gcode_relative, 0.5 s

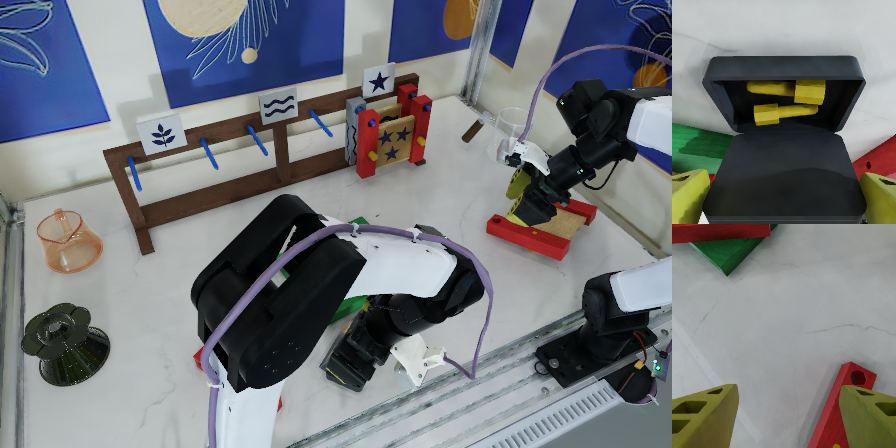R 226 -271 140, 33 44 -83, 77 -63 -3, 55. L 139 76 62, 39 33 -86, -61 79 2, 82. Camera -200 257 693, 65 -29 -70, -41 -91 0

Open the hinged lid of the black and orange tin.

T1 G91 G1 X0.0 Y0.0 Z0.0 A0.0 B0.0 C0.0 S54.9
T2 G91 G1 X5.6 Y4.3 Z4.7 A-5.2 B7.2 C-0.4 S76.9
